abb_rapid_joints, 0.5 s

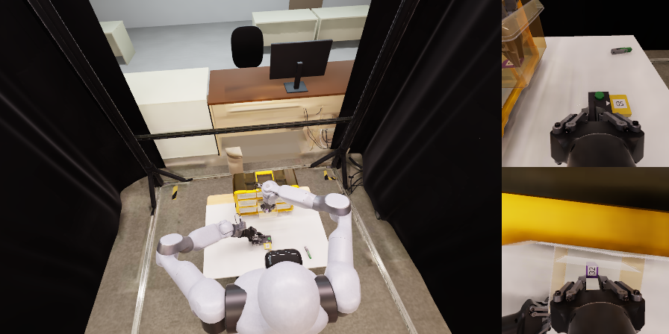R joints 23 69 -73 74 161 -41 62, 539 -52 135, 4 1 -100, 14 -99 0, 23. L joints -3 -48 79 -83 -48 -3 27, 420 -10 45, 1 -76 -65, -100 -2 1, 13. Camera -80 74 1383, 63 -3 -78, -9 -100 -3
T_ROB_R: MoveAbsJ [23.0,69.3,-72.7,73.8,160.8,-41.4,62.4], vmax, fine, tool0;
T_ROB_R: g_MoveTo 23.0;
T_ROB_L: MoveAbsJ [-3.4,-48.3,79.3,-82.8,-47.8,-3.1,27.1], vmax, fine, tool0;
T_ROB_L: g_MoveTo 12.9;

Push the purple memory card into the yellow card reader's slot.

T_ROB_R: MoveAbsJ [26.3,65.7,-71.9,82.6,159.4,-36.3,64.5], vmax, fine, tool0;
T_ROB_R: g_MoveTo 18.9;
T_ROB_L: g_MoveTo 1.6;
